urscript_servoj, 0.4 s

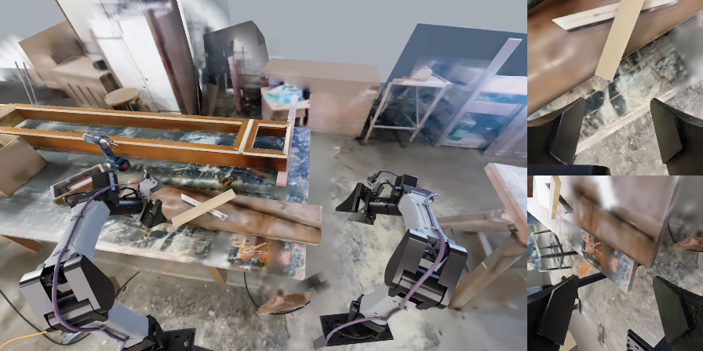R joints -31 94 72 -56 -55 -8, 321 -344 183, 53 63 -57, -3 -66 -75, 87. L joints 17 96 85 -54 38 55, 382 342 188, 48 -49 -72, -72 -70 -1, 77. Camera -70 -33 852, 67 -3 -74, -8 -100 -3
servoj([-0.5420, 1.6344, 1.2626, -0.9700, -0.9542, -0.1357]) # right
rq_move(0) # right
servoj([0.2954, 1.6828, 1.4780, -0.9492, 0.6576, 0.9562]) # left
rq_move(30) # left

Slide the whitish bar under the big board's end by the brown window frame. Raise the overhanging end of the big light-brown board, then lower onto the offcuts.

servoj([-0.5917, 1.8761, 1.1103, -0.6397, -1.3120, -0.0209]) # right
servoj([0.3198, 1.9839, 1.6069, -1.0379, 0.9089, 1.4059]) # left
rq_move(31) # left
